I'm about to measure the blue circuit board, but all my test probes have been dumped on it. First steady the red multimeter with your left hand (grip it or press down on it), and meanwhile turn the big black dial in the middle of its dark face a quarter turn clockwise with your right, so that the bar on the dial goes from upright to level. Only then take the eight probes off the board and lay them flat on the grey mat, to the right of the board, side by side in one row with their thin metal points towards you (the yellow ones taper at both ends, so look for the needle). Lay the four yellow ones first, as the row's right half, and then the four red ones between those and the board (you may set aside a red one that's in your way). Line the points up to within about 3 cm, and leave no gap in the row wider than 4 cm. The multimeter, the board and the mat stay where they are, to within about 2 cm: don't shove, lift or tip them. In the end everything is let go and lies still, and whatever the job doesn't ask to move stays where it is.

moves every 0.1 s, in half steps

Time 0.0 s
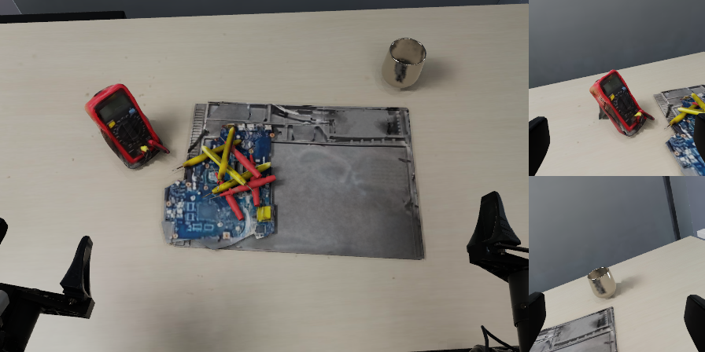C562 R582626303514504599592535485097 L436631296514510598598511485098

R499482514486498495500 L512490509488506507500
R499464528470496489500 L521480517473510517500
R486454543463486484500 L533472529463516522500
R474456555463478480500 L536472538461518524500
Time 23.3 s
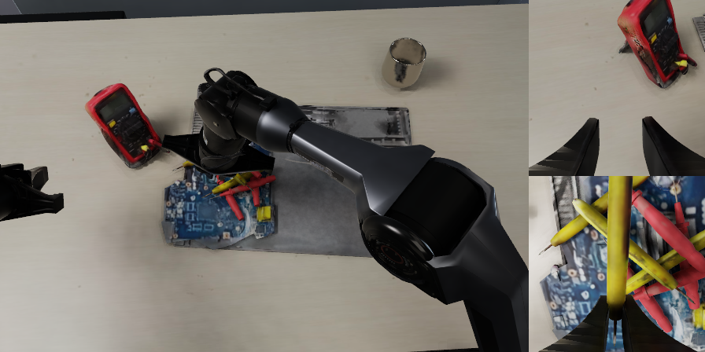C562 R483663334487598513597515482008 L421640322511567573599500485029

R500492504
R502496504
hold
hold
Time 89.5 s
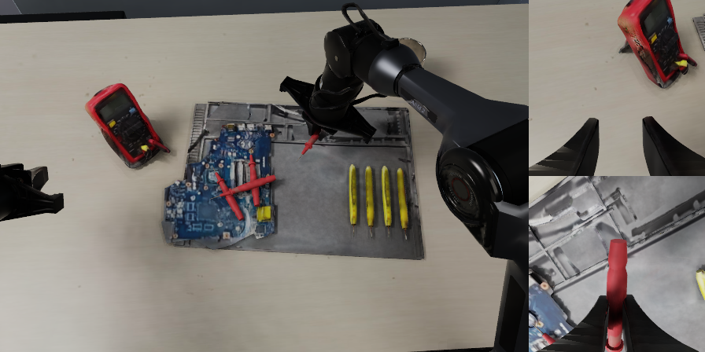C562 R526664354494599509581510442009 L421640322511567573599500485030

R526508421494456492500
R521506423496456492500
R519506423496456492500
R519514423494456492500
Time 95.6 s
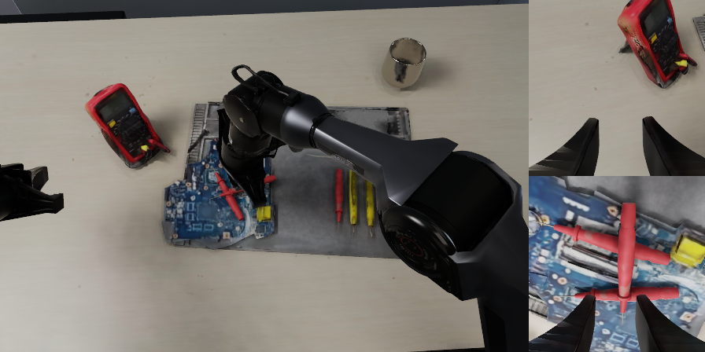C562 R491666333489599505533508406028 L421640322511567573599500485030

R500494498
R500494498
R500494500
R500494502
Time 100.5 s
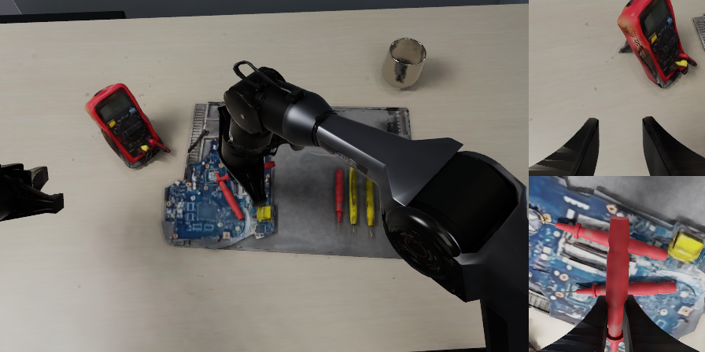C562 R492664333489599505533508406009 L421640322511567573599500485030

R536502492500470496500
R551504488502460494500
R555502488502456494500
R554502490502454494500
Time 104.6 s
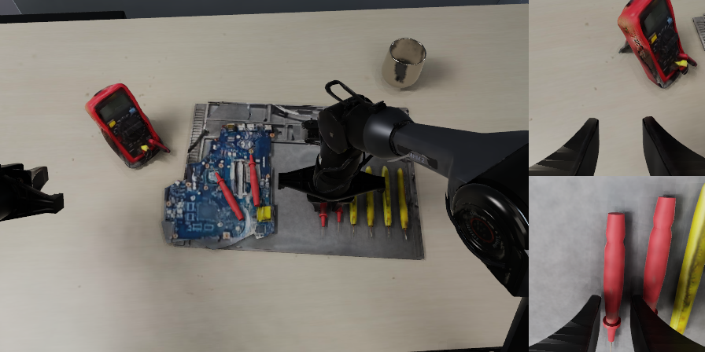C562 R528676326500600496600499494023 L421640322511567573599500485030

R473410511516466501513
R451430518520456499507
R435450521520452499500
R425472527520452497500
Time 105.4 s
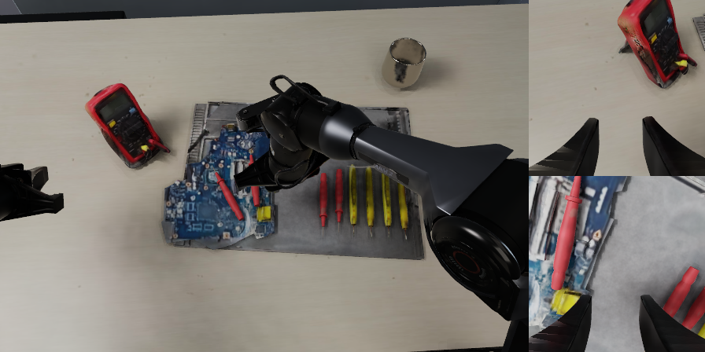C562 R511666332501599514594494534033 L421640322511567573599500485030

R451492520512472495500
R465492512508480496500
R471492511506482496500
R475492511506484496500
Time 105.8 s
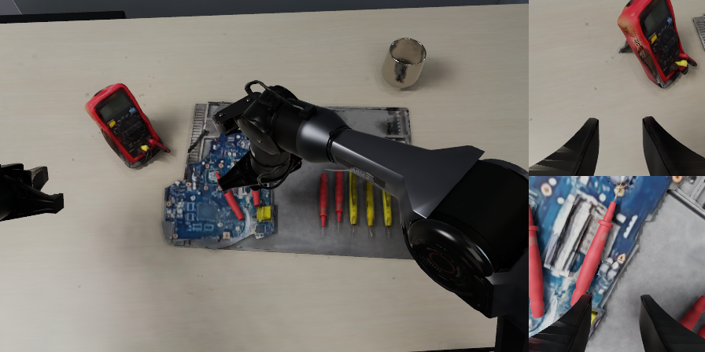C562 R505666335501598519589490544033 L421640322511567573599500485030

R475492511506484496500
R480492509506486496500
R480492507504486496500
R482492505504488496500
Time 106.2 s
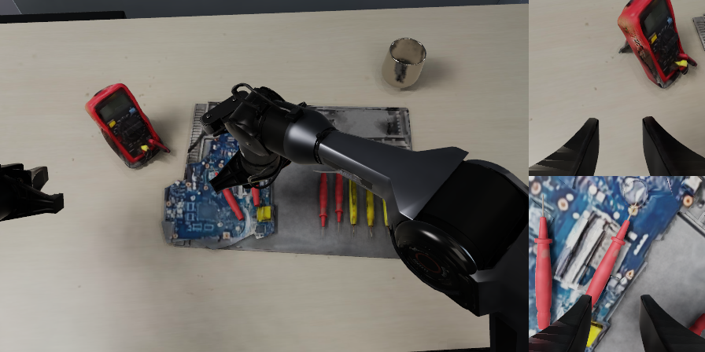C562 R501666336501597522586487549033 L421640322511567573599500485030

R482492505504488496500
R484492505504488496500
R490492506503448486500
R494492504501408476500
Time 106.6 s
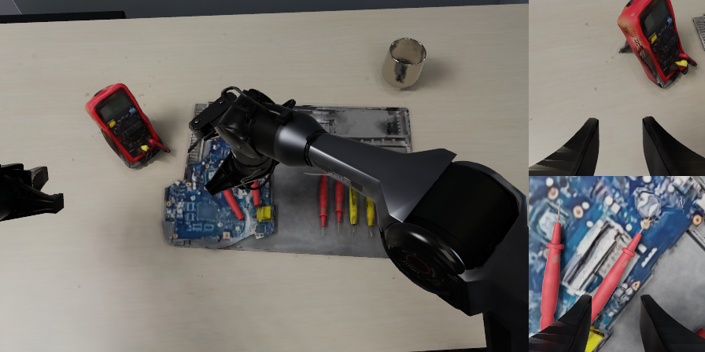C562 R499666337501597525576483563033 L421640322511567573599500485030

R498492502500378466500
R498492500500368464500
R500492500500364462500
R498492500500364462500
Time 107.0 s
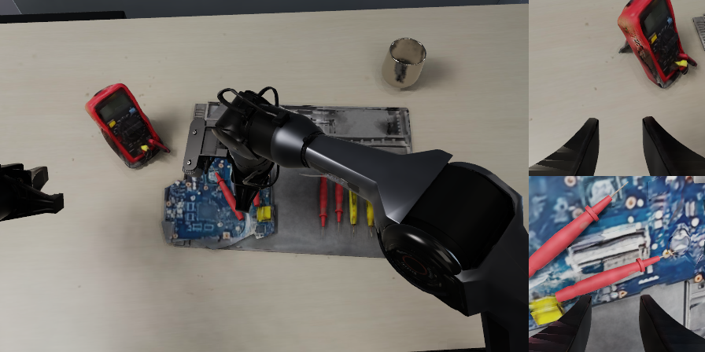C562 R498666338501597525522476594033 L421640322511567573599500485030

R500492500500364462500
R500492500500364462500
R500494498500366462500
R502494498500366462500
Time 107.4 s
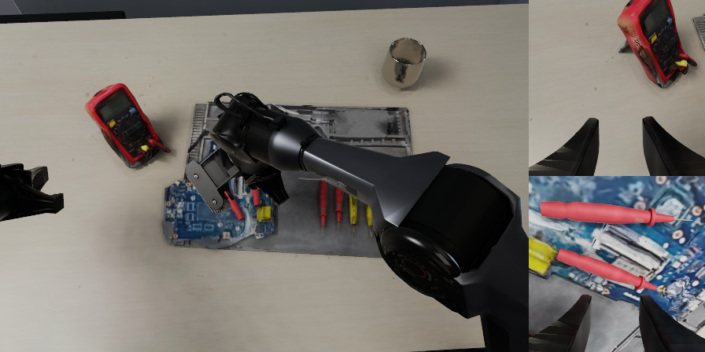C562 R498666338503597525439482577033 L421640322511567573599500485030

R500492498500364462500
R498488500500364464500
R496486500501406478500
R496486500500450490500
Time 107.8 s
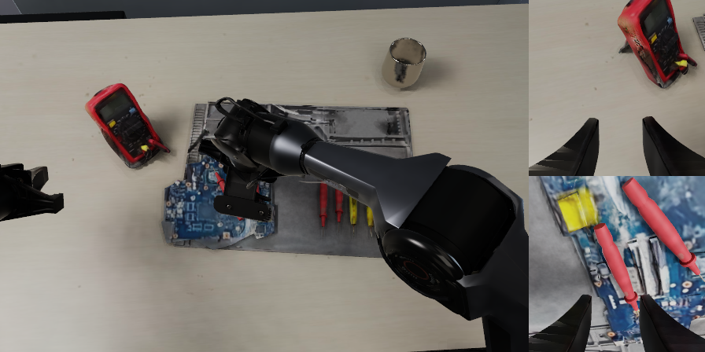C562 R498667337503597524403497524033 L421640322511567573599500485030

R496486500502484498500
R498486500
R498486500
R498488500
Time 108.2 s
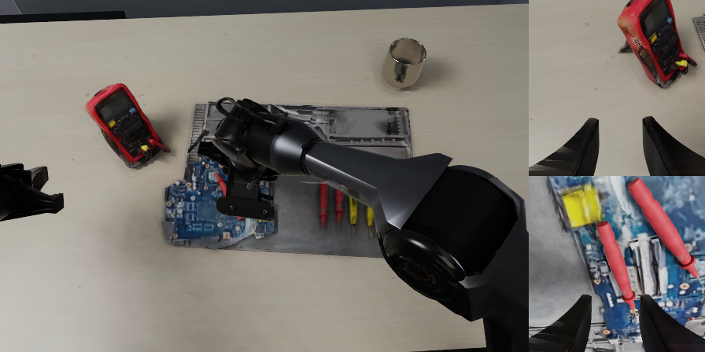C562 R498666337503597525402498521033 L421640322511567573599500485030

R498490500
R498494498
hold
hold
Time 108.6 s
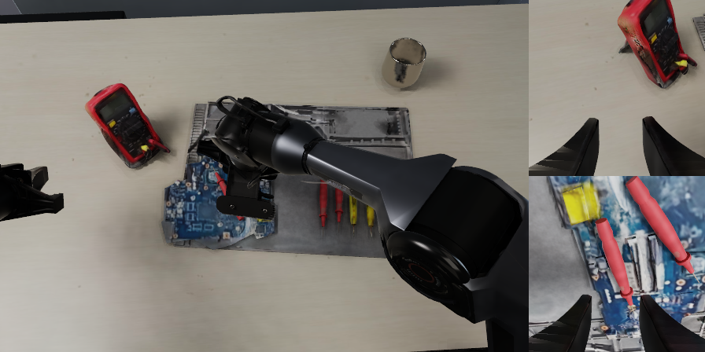C562 R498665337502597525402497520033 L421640322511567573599500485030

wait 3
R498528502500496498500
R496556504500492498500
R496568504502494498500
R498570504
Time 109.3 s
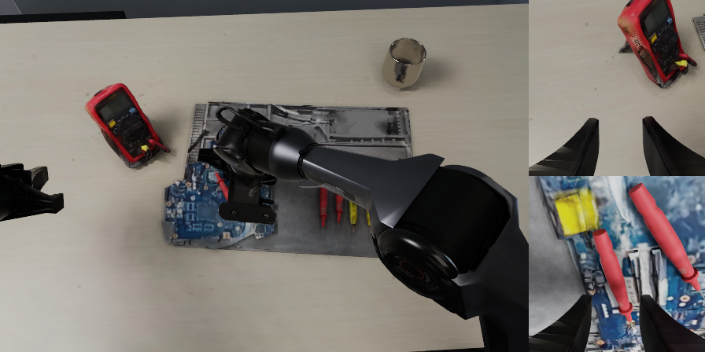C562 R497672337502597526401498517033 L421640322511567573599500485030

R500554504
R498540504
R498528502
R500522502
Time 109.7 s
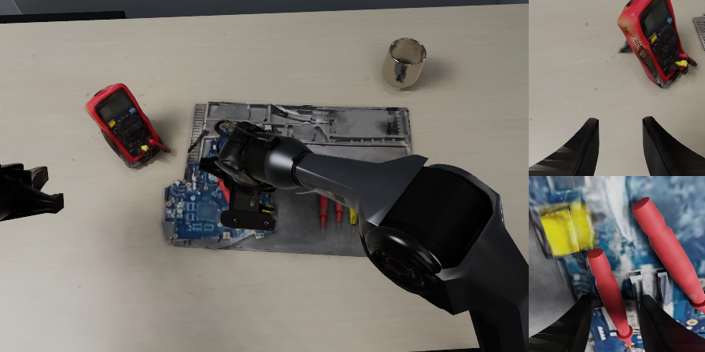C562 R497677337502596526401498516033 L421640322511567573599500485030

R502518502
R502514502
R502512500
R502510500
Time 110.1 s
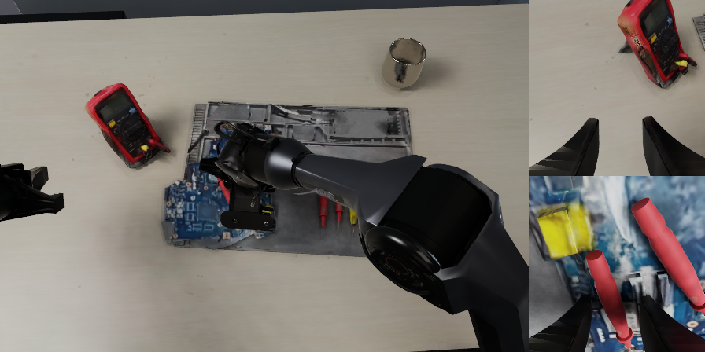C562 R497677338502596527401497516033 L421640322511567573599500485030

R502512500498502498473
R502512500498502498473
R502510500498502500486
R502512500
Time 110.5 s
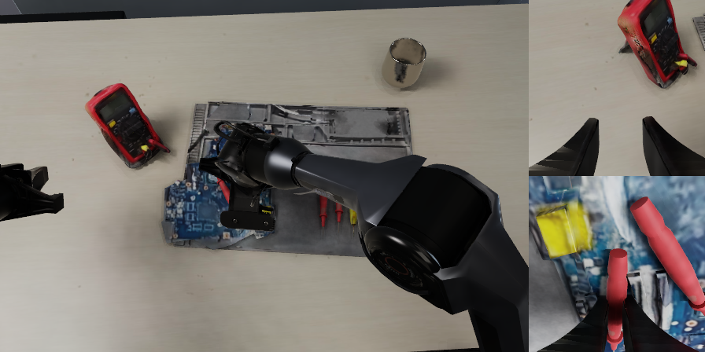C562 R497677338502596527401497515009 L421640322511567573599500485030

R504512500
R504512500
R504502500
R502492500
R502472500
R502450502
R502426502
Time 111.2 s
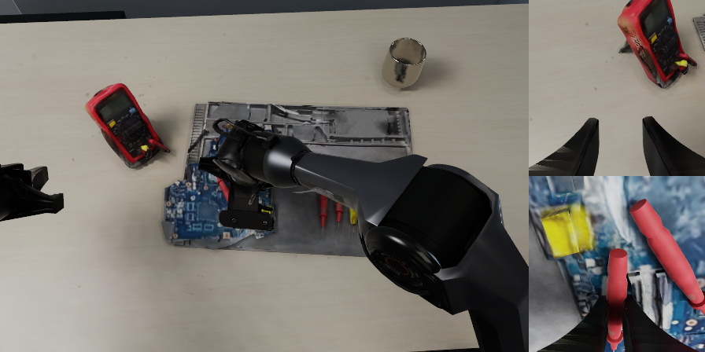C562 R497675337503597525401498516009 L421640322511567573599500485030

R500404506
R498422506
R500450506
R502472504
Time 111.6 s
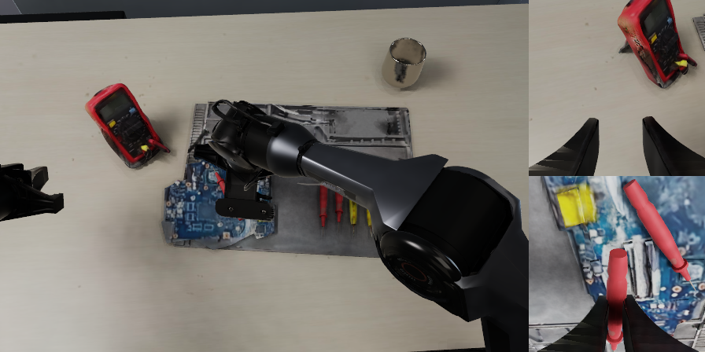C562 R497667337502597525401498516009 L421640322511567573599500485030

R502480504
R502480504
R502480506
R500482506
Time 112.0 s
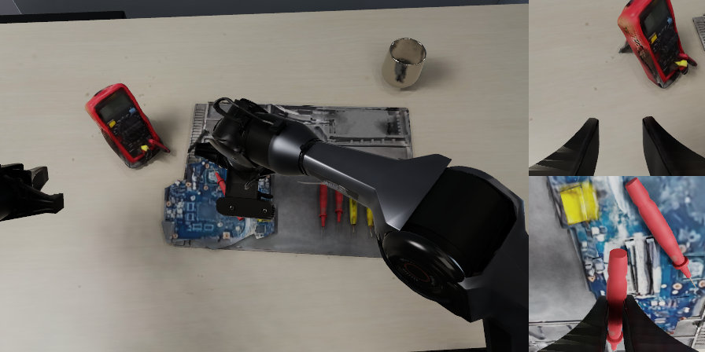C562 R497666338502597526401498516009 L421640322511567573599500485030

R500486504
R498492502
hold
hold
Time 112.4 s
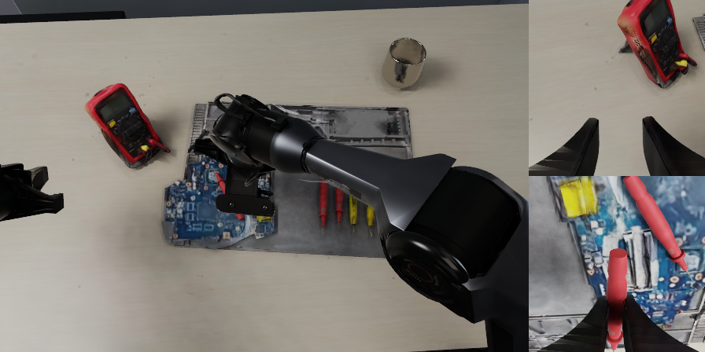C562 R497664338502597526401497516009 L421640322511567573599500485030

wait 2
R500502500501544512500
R500502500501588524500
R500502500500624534500
R500504498500636538500
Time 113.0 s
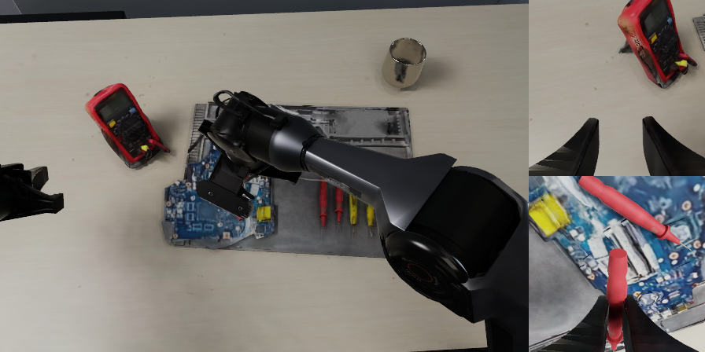C562 R497663338501596527420485557009 L421640322511567573599500485030

R502508498498638538500
R502510498498640540500
R502512498498640540500
R500510500498640540500
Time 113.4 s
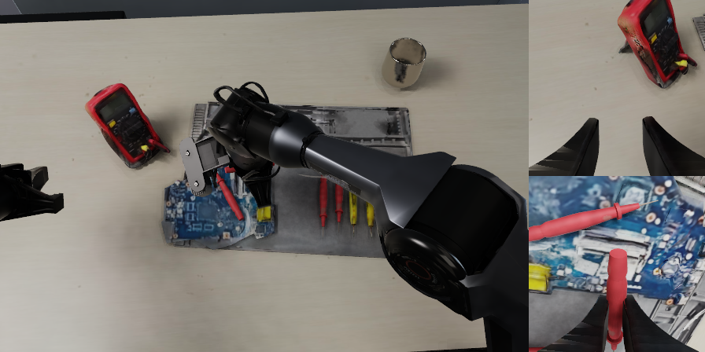C562 R497663338501596526487474596009 L421640322511567573599500485030

R500510500498640538500
R500510500500638538500
R500510500500640538500
R500510500500640540500
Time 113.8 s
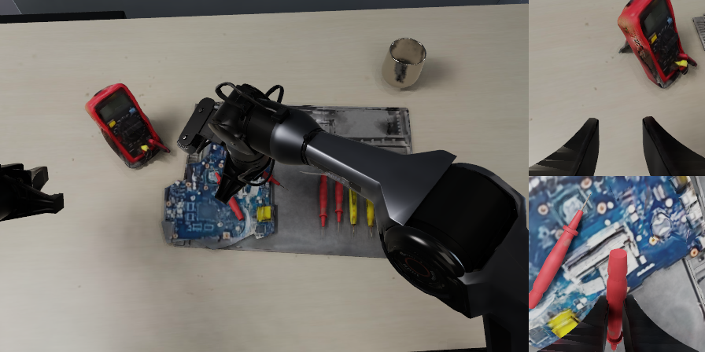C562 R498663338502597526554477581009 L421640322511567573599500485030

R520512495489608530500
R540512490479574523500
R553510486473546517500
R557506483471538515500
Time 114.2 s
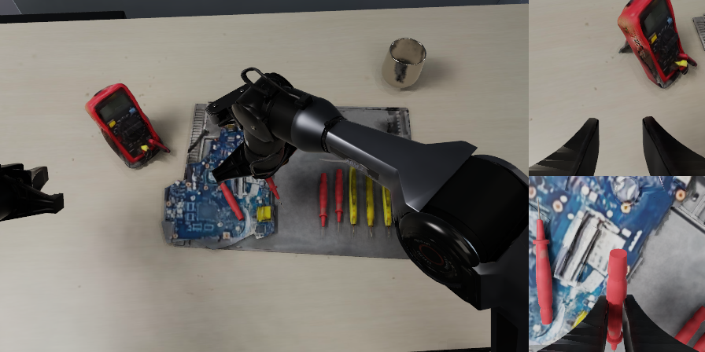C562 R504664337499599516590494543009 L421640322511567573599500485030

R555506480469536513500
R557506479469536513500
R557508479467536511500
R557510479468536509500
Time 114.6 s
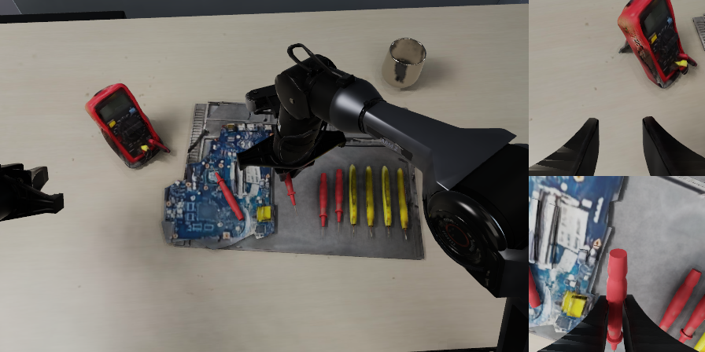C562 R513664335493600501597506523009 L421640322511567573599500485030

R553518478466534506500
R549526478466534504500
R537540482466534504500
R525552483466532502500
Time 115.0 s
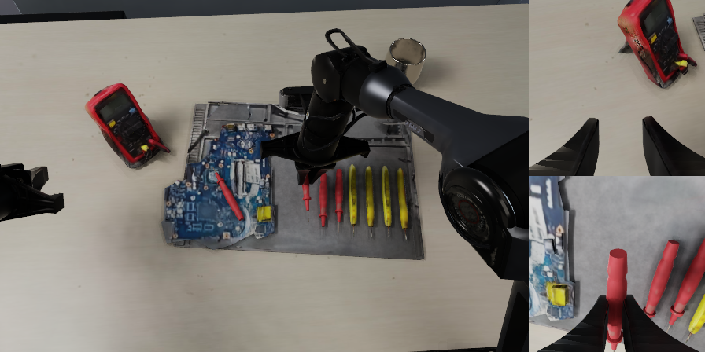C562 R520667333488598486599513503009 L421640322511567573599500485030

R515548485474524499500
R509542486482514497500
R504536490488508495500
R502536490490504496500
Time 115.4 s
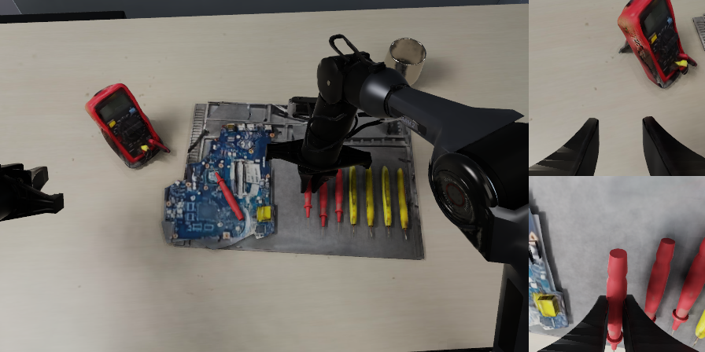C562 R521672332487597478599512495009 L421640322511567573599500485030

R502534492490504496500
R502528494492502496500
R500526496496502496500
R500524498
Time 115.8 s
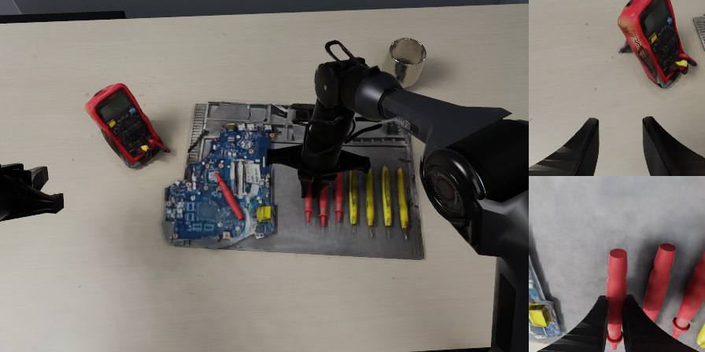C562 R522675331488596476599511495009 L421640322511567573599500485030

R500526498
R500524498
R500520496
R500516496498502498512
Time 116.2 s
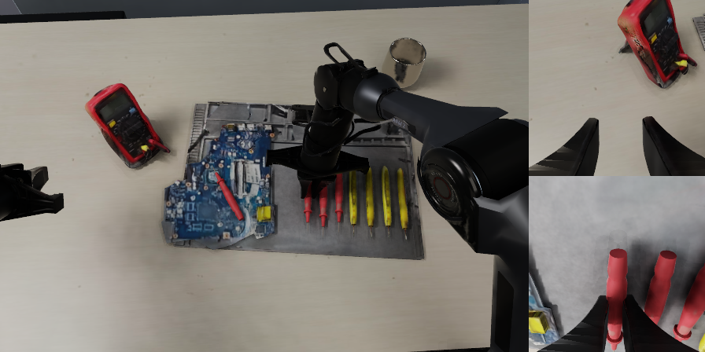C562 R521676331488596476599510494009 L421640322511567573599500485030

R500514494498502498512
R500514494498502498508
R500514494
R500514494
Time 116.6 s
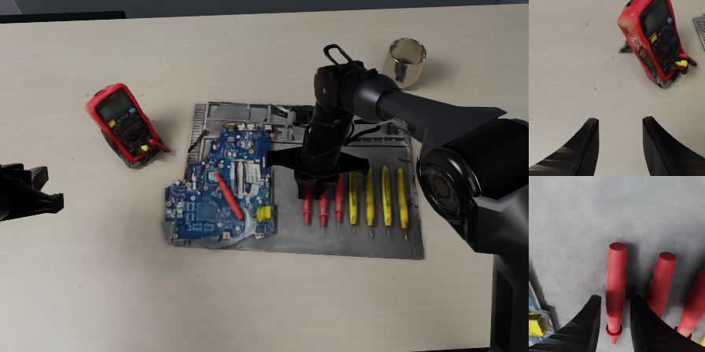C562 R522677331489596476599510494020 L421640322511567573599500485030

R500510496
R498504496
hold
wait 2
R500470500506500502500 L516506499496506506500
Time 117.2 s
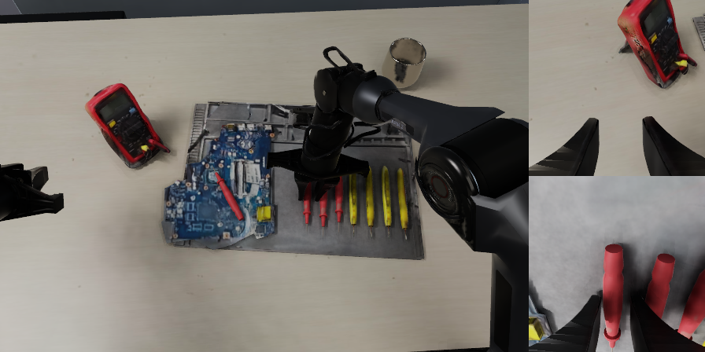C562 R522678331489596475599510493020 L421641322511568573599500485030

R500440500512500505500 L534510496491512514500
R500418502516500505500 L544512496489516520500
R516410501520500503510 L544510496489518524500
R536414494520500499510 L544508498491518524500
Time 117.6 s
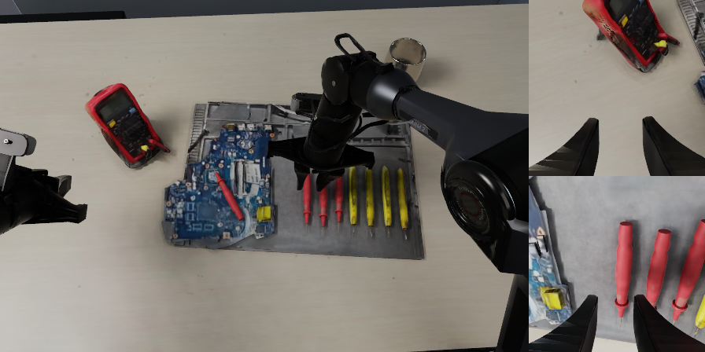C562 R522667331486598484599513493027 L429644321512574566596508474030

R548426490518500497505 L540506500491516522500
R567448489512502493500 L540506502493516522500
R585468490507502488500 L542506502491518522500
R595478488505502486500 L542510502491518522500
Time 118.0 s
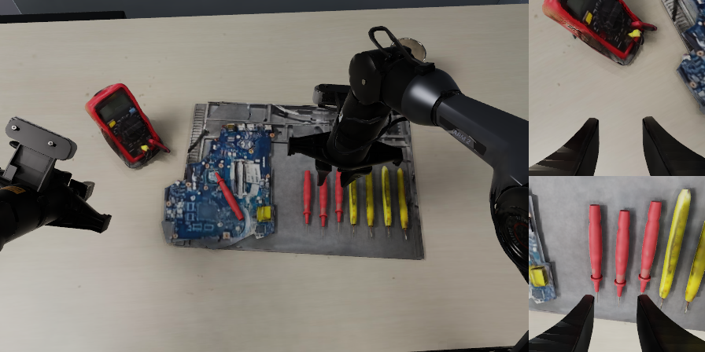C562 R531659329489599491599510493029 L437645320510579561591518462030

R597482486507502488500 L544512502489518520500
R597482486509500488500 L546516500487520519500
R595482488510498490500 L546518498485520519500
R595482490512498493500 L546520498485520519500
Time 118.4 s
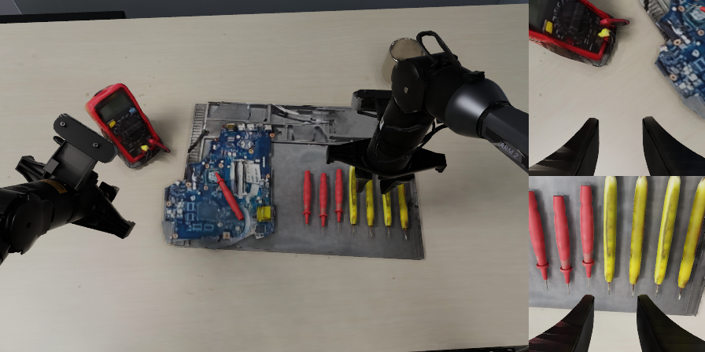C562 R544658325494600492599505491029 L444647320509583555584523452030

R595482490516498493500 L546516498487520517500
R594484492518498495500 L544516500487522517500
R594484492518498495500 L544518502485522517500
R594484492518498493500 L546520504485522517500
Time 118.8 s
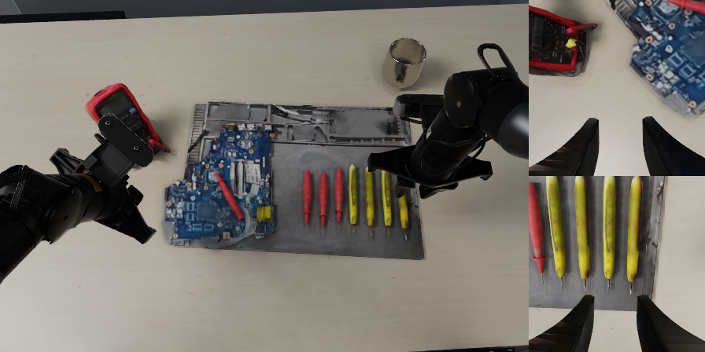C562 R560656322497600500600503491029 L453650320507588547574527438030

R592484492518498493500 L546520506485522517500
R592484492518498493500 L552524510483528519500
R592484492518498493500 L557528517481532521500
R593482490518498493500 L563532521479538521500
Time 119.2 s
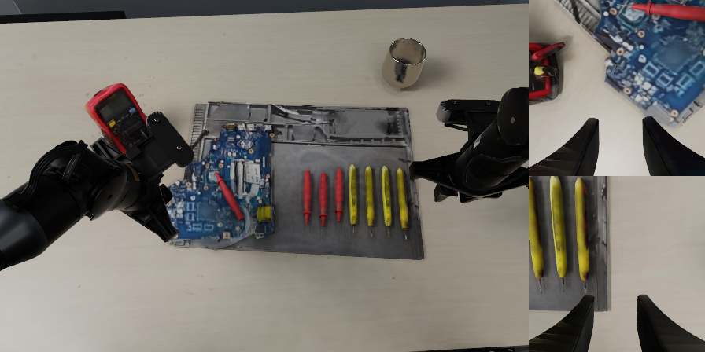C562 R572654320499600508600502490029 L461653321506592539563527427030

R593482490516498493500 L565534523479540521500
R566486495512498495500 L565534523479542519500
R538490500508496496500 L565536521477542517500
R518492503506498496500 L561532517477538515500
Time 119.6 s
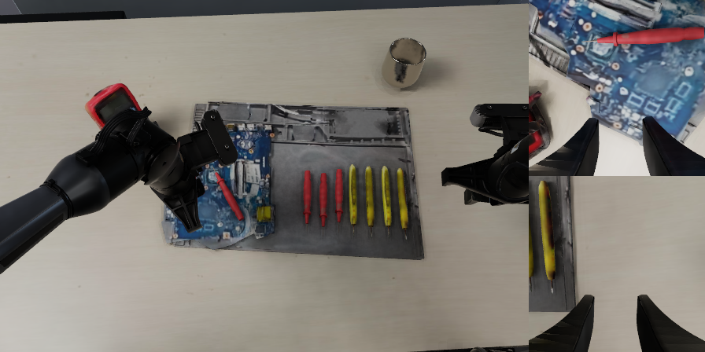C562 R583653318500599513600501491029 L473659327503597526540523411030

R510492502 L553530512479534513500
R508492504 L544524510484528509500
R508492504 L528516505488518507500
R508494504 L522514503490516506500
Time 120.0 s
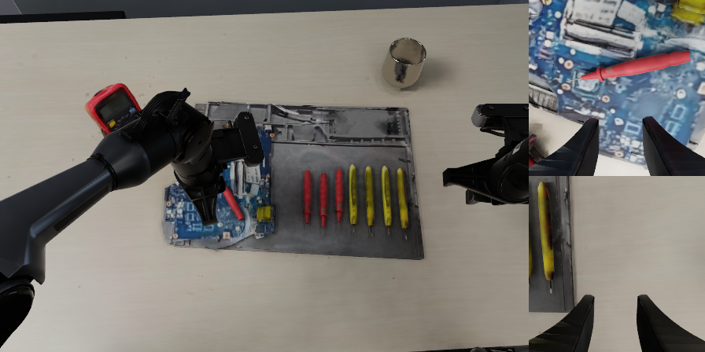C562 R583653318501599514600501491029 L479662329501598518527517405030

R506496502 L520512503490514506500
R504496502 L522512503492514504500
L520512501492514504500
L518512501492512504500
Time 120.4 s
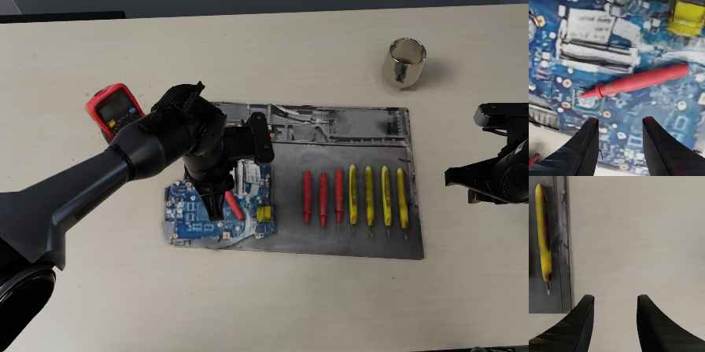C562 R584652318501599515600500491029 L483663331501599515519514403030

L516510501492512504500
L516510501492512504500
L514510499492510504500
L508508496496552508500
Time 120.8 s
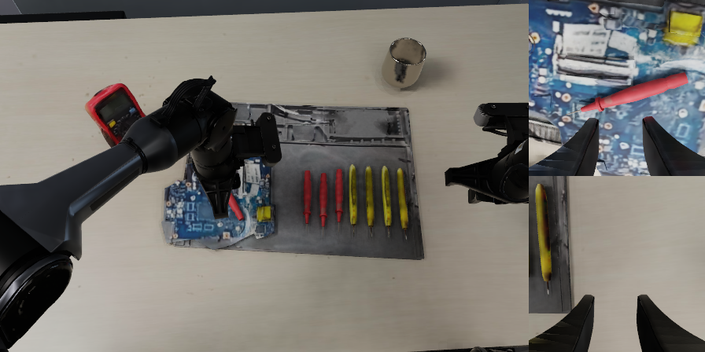C562 R584652318501599515600500491029 L485665331501599512512512401030

L504506496497594512500
L502504496497628516500
L500502496499638518500
L500502496499642518500
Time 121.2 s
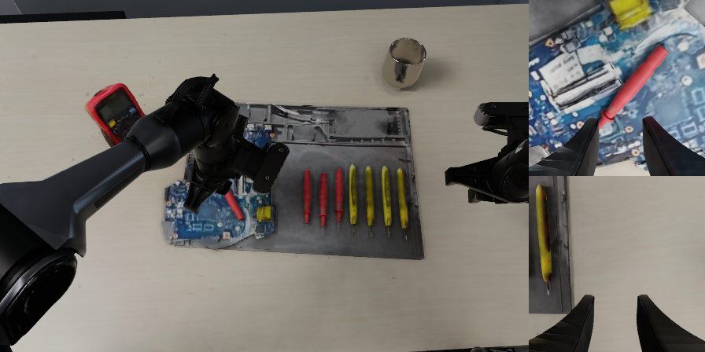C562 R584652318501599515600500491029 L486665332501599512448510415030

L498504496499642518500
L498504498497598514500
L498504496498552508500
L498504496496516504500
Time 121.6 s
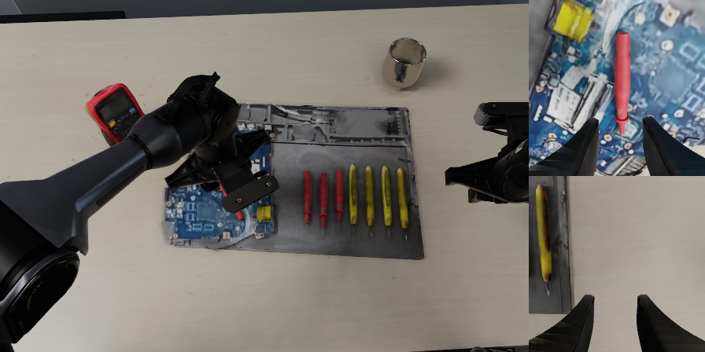C562 R584652318502599516600500491029 L486665332501599511413506451030

L498504496496504502500
L498504496
L496504496
L498504498
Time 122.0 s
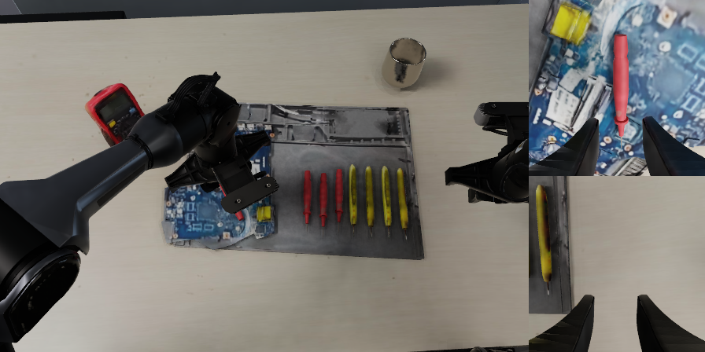C562 R584652318502599516600500491029 L486665331501599510412506452030

hold
hold
hold
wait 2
L504526494492500502500
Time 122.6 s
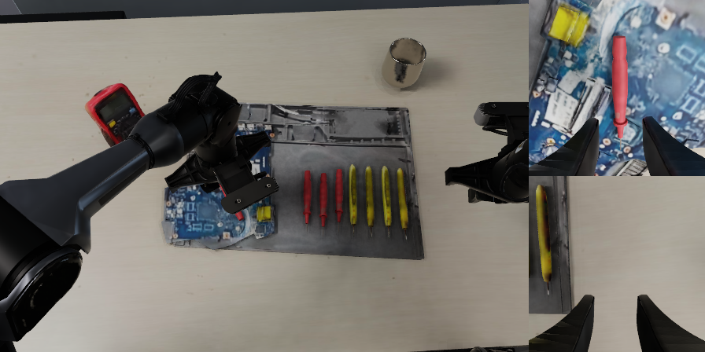C562 R584652318502599516600500491029 L486665331500600509412505452030

L510554490486500505500
L508564490486500503500
L504558494492502502500
L504542498
